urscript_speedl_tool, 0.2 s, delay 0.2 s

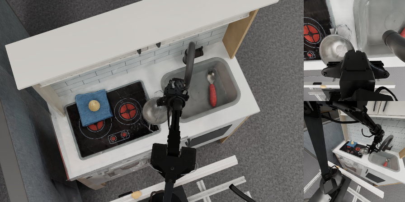R 60 1195 327, -5 99 -15, 97 8 21, 6. Camera 1325, 0 96 28, 100 0 0

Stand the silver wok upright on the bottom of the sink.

speedl(in_tool([-0.029, 0.079, 0.007, -0.17, -0.12, 0.02]), a=5)
rq_move(255)
